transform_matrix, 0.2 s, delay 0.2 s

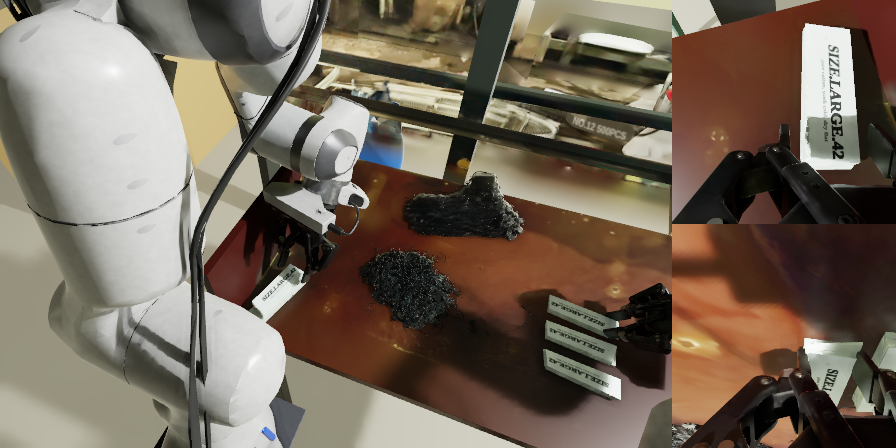R 423 -322 19, 5 56 -82, -99 12 2, 37. L 299 278 43, -51 15 -85, 28 96 0, 59. Camera -119 12 731, 61 25 -75, 37 -93 -1
right matrix: -0.110 -0.993 0.049 0.423 -0.817 0.118 0.565 -0.322 -0.566 0.022 -0.824 0.019; gripper: 0.037
left matrix: -0.815 0.277 -0.509 0.299 0.234 0.961 0.148 0.278 0.530 0.002 -0.848 0.043; gripper: 0.059

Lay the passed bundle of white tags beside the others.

right matrix: -0.109 -0.991 0.074 0.428 -0.824 0.132 0.552 -0.322 -0.557 -0.001 -0.831 0.015; gripper: 0.051
left matrix: -0.812 0.276 -0.514 0.301 0.231 0.961 0.150 0.279 0.536 0.003 -0.844 0.034
